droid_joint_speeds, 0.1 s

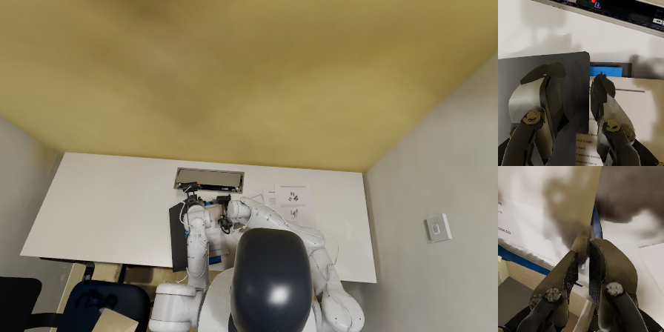R joints -27 -94 8 -62 4 43 57, 341 177 80, -10 40 -91, 24 -88 -41, 8. L joints 84 -97 -94 -117 105 6 -75, 438 319 162, 59 28 -76, 29 -95 -12, 20. Camera 75 31 1362, 43 3 -90, 7 -100 0

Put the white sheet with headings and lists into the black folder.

[-0.26, -0.38, 0.18, 0.50, -0.47, -0.18, 0.03, 0.98, 0.00, 0.00, 0.00, 0.00, 0.00, 0.00, 0.00, 0.86]
